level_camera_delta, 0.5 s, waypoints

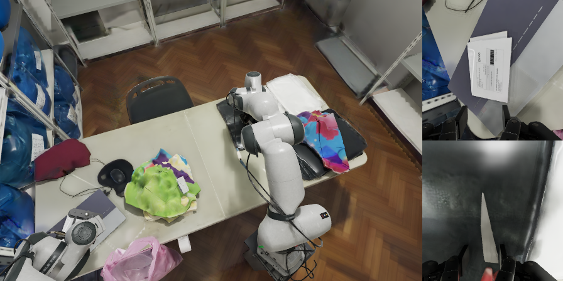R 240 1191 802, 8 98 -19, 93 0 37, 44. L -570 1052 129, -53 85 6, 84 53 -10, 50. Camera 1217, 0 87 50, 100 0 0

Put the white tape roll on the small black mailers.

R496427492500500500499 L500500500500500500501
